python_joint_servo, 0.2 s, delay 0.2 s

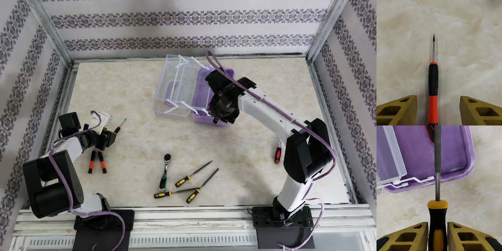R joints 34 100 84 -56 3 59, 334 -99 146, 28 12 -95, -42 -87 -23, 16. L joints 22 82 34 -9 33 39, 317 321 63, 60 -35 -72, -50 -87 1, 35. Camera -170 2 965, 49 1 -87, -1 -100 -2
right.servo_j([0.591, 1.747, 1.471, -0.985, 0.054, 1.035])
right.gripper.move(0.016)
left.servo_j([0.378, 1.426, 0.585, -0.159, 0.568, 0.674])
left.gripper.move(0.035)

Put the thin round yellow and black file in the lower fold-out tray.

right.servo_j([0.522, 1.937, 1.666, -0.836, -0.120, 0.869])
right.gripper.move(0.000)
left.gripper.move(0.036)
